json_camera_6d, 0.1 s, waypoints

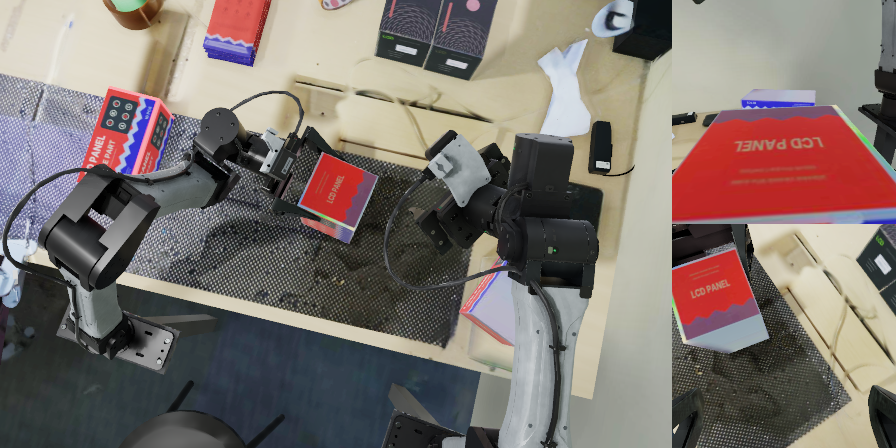R 146 -48 764, -41 -30 86, 71 -70 9, 97. L -14 -58 888, 90 43 -7, -44 89 -11, 97. Camera 1035, 0 -15 -99
{"right": {"position": [0.146, -0.048, 0.764], "rotation": [-0.581, -0.647, -0.494, 0.706, -0.703, 0.091], "gripper": 0.097}, "left": {"position": [-0.014, -0.058, 0.888], "rotation": [-0.018, -0.132, -0.991, -0.437, 0.893, -0.111], "gripper": 0.097}}

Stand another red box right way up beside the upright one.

{"right": {"position": [0.146, -0.049, 0.765], "rotation": [-0.587, -0.640, -0.496, 0.697, -0.711, 0.094], "gripper": 0.098}, "left": {"position": [-0.019, -0.056, 0.921], "rotation": [0.006, -0.161, -0.987, -0.390, 0.909, -0.151], "gripper": 0.098}}
